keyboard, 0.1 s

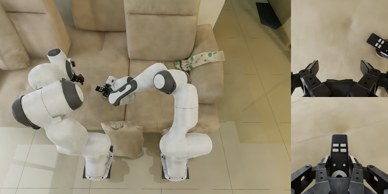R -292 1141 666, -67 71 22, 31 0 95, 39. L -475 1011 629, 0 100 0, 98 0 20, 85. Camera 1194, 2 88 47, 100 -2 0

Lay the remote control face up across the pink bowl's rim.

R> d2 f2 s1 x39
